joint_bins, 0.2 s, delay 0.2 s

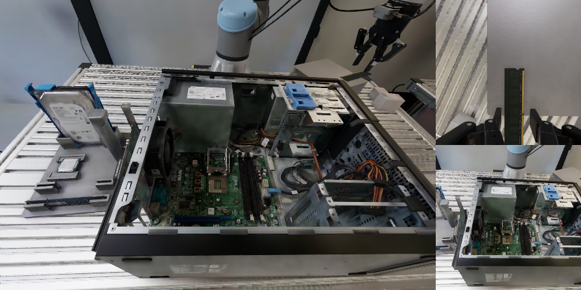R joints 152 -91 124 -122 -91 -51, 428 -82 119, 0 1 -100, -39 92 1, 41. Camera -107 -668 385, 9 65 -75, 100 -5 7

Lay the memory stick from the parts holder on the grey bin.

101 102 132 150 129 146 117
